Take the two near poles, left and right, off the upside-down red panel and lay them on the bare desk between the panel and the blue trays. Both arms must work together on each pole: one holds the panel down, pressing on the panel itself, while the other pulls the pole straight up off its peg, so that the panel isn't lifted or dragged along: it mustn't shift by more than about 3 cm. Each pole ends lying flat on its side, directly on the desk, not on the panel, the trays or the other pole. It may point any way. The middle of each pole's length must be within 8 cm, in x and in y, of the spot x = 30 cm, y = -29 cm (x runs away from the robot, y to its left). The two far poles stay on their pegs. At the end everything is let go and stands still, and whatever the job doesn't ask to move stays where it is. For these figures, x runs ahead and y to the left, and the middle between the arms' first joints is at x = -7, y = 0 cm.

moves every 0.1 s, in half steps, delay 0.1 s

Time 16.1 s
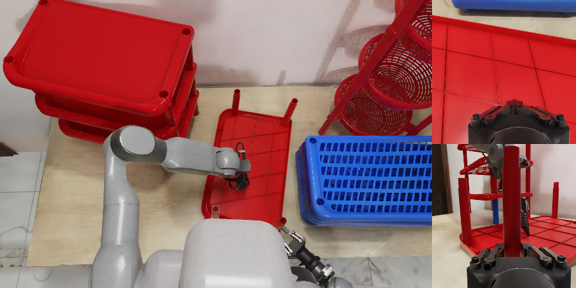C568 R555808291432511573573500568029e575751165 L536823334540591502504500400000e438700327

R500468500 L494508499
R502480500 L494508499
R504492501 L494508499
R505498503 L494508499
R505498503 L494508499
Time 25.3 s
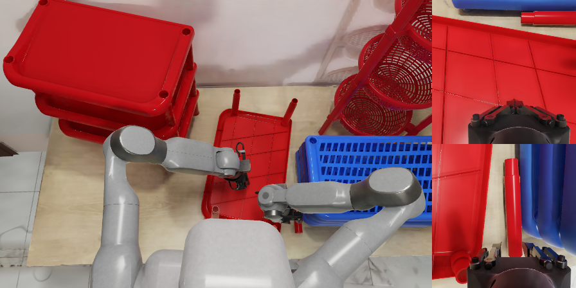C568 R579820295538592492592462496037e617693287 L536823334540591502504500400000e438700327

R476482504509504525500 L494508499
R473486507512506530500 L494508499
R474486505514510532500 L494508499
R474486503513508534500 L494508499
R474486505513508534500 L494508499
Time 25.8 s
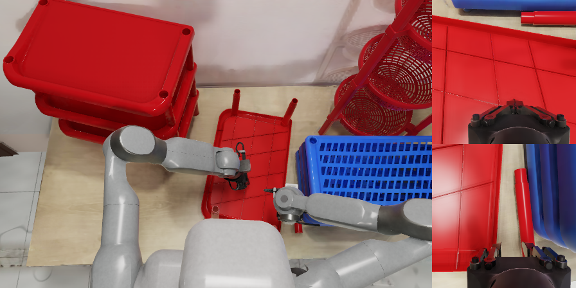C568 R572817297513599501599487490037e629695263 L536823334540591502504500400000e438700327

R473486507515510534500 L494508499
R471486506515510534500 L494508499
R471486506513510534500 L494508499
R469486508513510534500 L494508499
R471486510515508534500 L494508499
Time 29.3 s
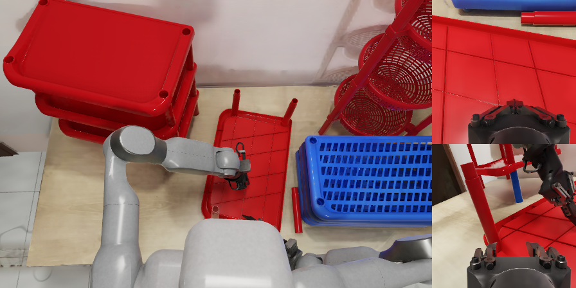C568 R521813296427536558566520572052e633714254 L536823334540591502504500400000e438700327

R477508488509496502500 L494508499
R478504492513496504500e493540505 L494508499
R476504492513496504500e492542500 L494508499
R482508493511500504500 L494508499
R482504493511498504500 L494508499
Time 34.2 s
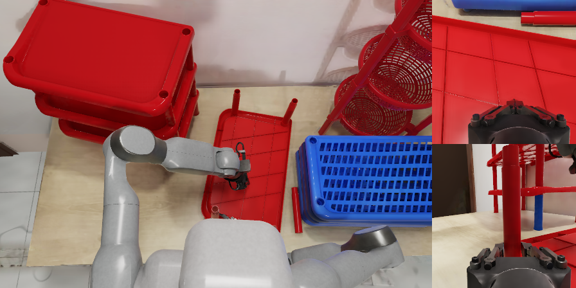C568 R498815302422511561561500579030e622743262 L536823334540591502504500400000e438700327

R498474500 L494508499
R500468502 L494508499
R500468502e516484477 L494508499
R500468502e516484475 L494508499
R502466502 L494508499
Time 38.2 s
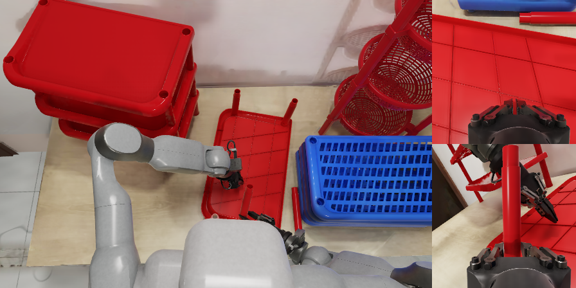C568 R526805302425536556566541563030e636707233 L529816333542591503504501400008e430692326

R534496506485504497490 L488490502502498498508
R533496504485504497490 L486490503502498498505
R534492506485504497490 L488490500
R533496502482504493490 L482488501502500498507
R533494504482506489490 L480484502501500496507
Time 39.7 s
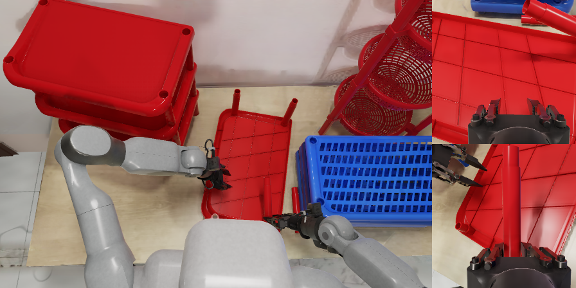C568 R550807297450583523586545526030e633695215 L516809333551586505508501400049e413687320

R521494504479502486490e509512537
R523498502479502486490e509486557
R524508497483504483490
R524520485480506481490
R521522480480506481490
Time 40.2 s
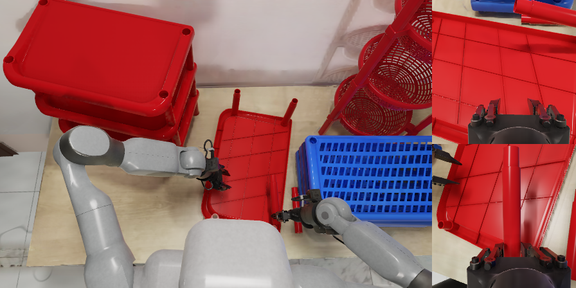C568 R557807299464592511593535515030e635695225 L516809333551586505508501400050e413686320

R521524480482506481490
R517524483486508482490
R515524485487508484490 Le506490501
R512520490489508484490 Le508490500
R515520491489508484490
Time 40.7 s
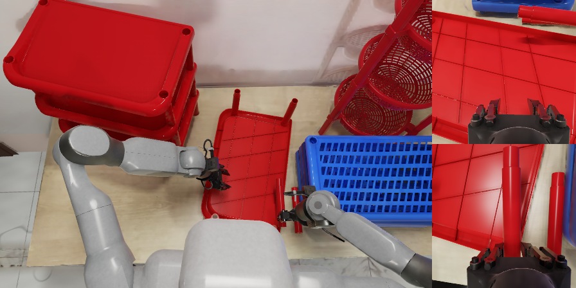C568 R565812296482598502598517504030e636702233 L515809333550586506508502400050e413686320

R508520490489508486490
R509520492489508484490
R502516502491508487490
R501514504494508489490e489564527
R502510500495506493490e495528525
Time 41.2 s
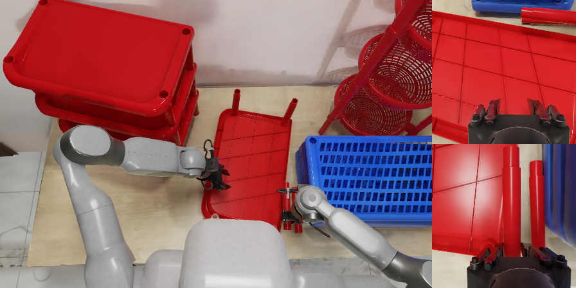C568 R571817294498600494600502494030e635722236 L515809333550586505508501400050e414685320

R500512502497502494490
R507516503497502493490
R502518498495504495490
R502516498497504494490e498500521
R504514497497502494490e501490524
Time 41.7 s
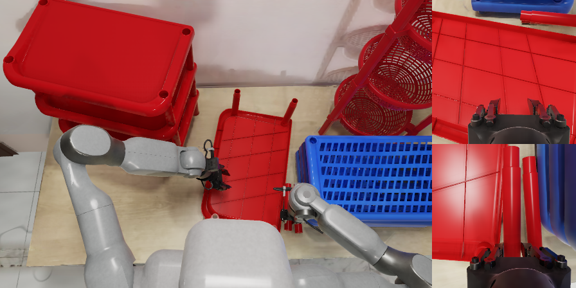C568 R571821293503600491600496491030e633728240 L516809333550586505508501400050e414685320

R508510500497502494490
R509510502
R502512500497502496490
R504510497
R499510496497502496490e499490518
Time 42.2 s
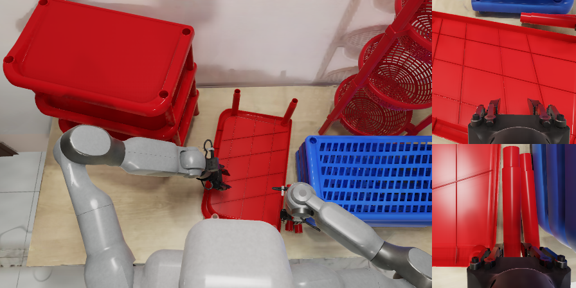C568 R573823293507599489599492490030e633728244 L516809333550586505508501400050e414685320

R502506498e502482520
R505504503
R503506504
R502510498
R500510498e501488508
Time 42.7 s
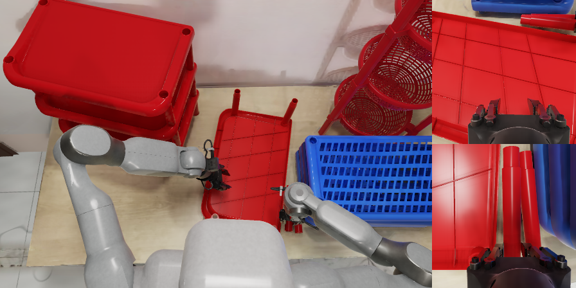C568 R574825294509599489599490489030e633726246 L516809333550586505508501400050e414685320

R499512496e502486510
R504508501
R504508501
R502508500
R500506498
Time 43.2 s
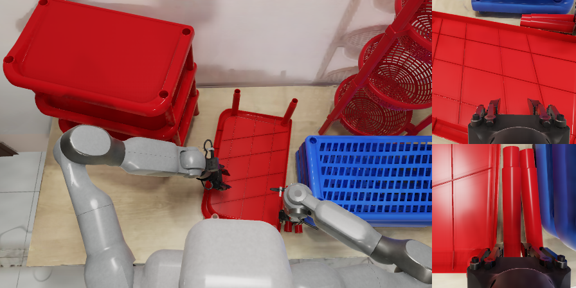C568 R574828294509599489599490489030e633725248 L516809333550586505508501400050e414685320

R497504496e501492504
R497502496e501490504
hold
hold
hold
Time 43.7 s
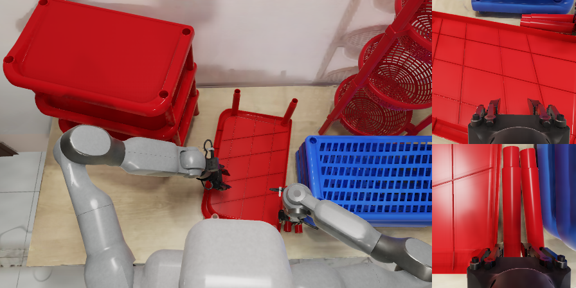C568 R573828293508599488599490489030e633725249 L516809333550586505508501400050e414685320

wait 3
R500500498500500500514
R500500498500500500508
R500500500500498500507
hold
hold
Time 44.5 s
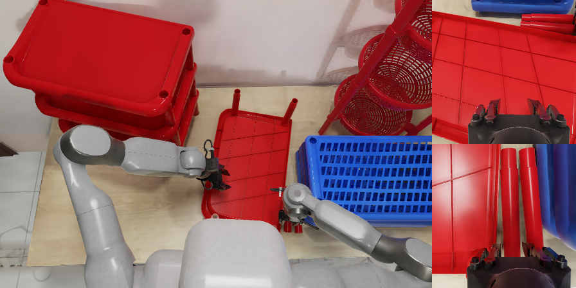C568 R574828293508599488599490489038e633724249 L516809333550586505508501400050e414685320

hold
R498488500
R496476503
R497470505
R498468509
R497468507e503476506
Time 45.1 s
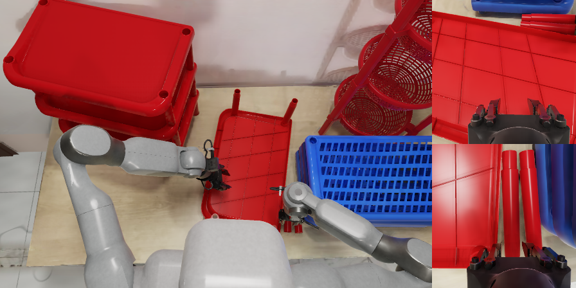C568 R573823293508599488599490490038e633723249 L516809333550586505508501400050e414685320

R495470507502500500509e503474507
R496468509502500500509
R496468509502500500506
R493470507
R493470505
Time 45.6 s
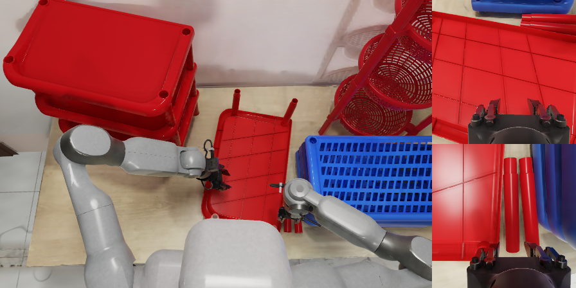C568 R572816294508599488599490490046e634719251 L516809333550586505508501400050e414685320

R491470508
R491470508e500480512
R493482507e500480512
R499492506
hold
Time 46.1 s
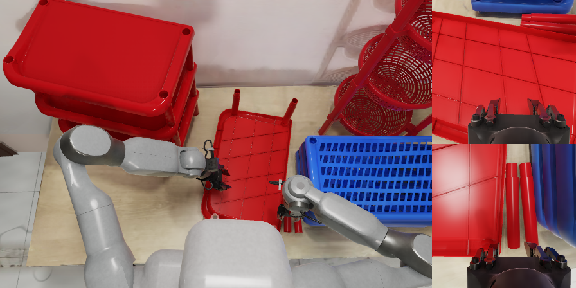C568 R570811295509599489599490490046e634717252 L516809333550586505508501400050e414685320

hold
hold
hold
hold
hold
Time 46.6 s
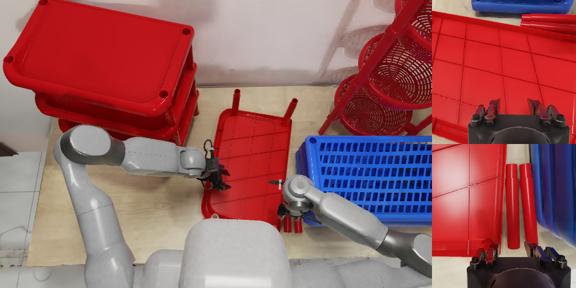C568 R570811295509599489599490490046e634717252 L516809333550586505508501400050e414685320

hold
hold
hold
hold
hold
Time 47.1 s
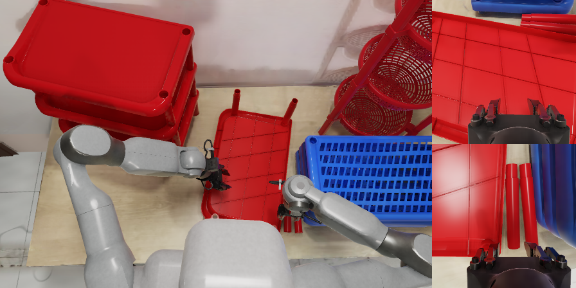C568 R570811295509599489599490490046e634717252 L516809333550586505508501400050e414685320

hold
hold
hold
hold
hold
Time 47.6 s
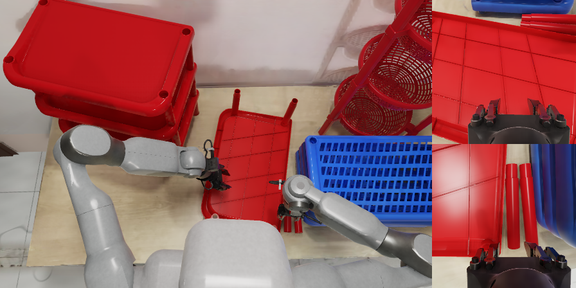C568 R570811295509599489599490490046e634717252 L516809333550586505508501400050e414685320

done
